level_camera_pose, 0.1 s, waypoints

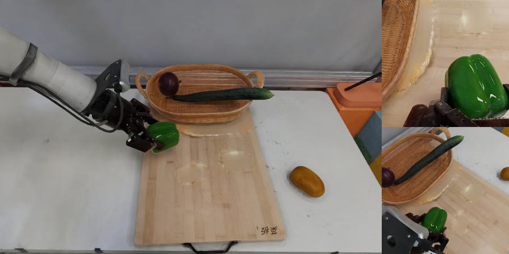R -76 505 428, 67 73 11, 16 0 -99, 72. Camera 629, 1 74 68, 100 -1 0
R481626357567573511516500401072

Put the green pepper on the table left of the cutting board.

R469627361567573513518500402032
